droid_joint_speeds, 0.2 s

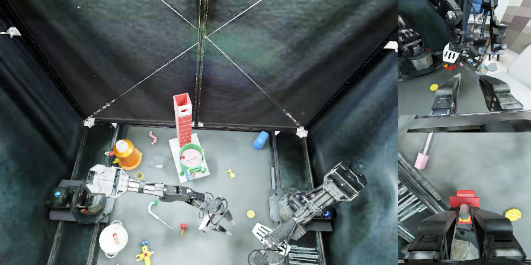R joints 41 -18 50 5 64 -15, -138 -335 81, 2 -15 -99, 59 80 -11, 12. L joints 0 25 2 -109 33 110, -112 -156 202, -53 -82 -22, -85 50 18, 34. Camera -207 7 1226, 44 -2 -90, 4 -100 4

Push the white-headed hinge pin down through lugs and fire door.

[-0.51, -0.22, 0.09, 0.29, -0.02, -0.37, 1.00, 0.06, -0.41, 0.23, 0.27, 0.09, -0.17, 0.45]
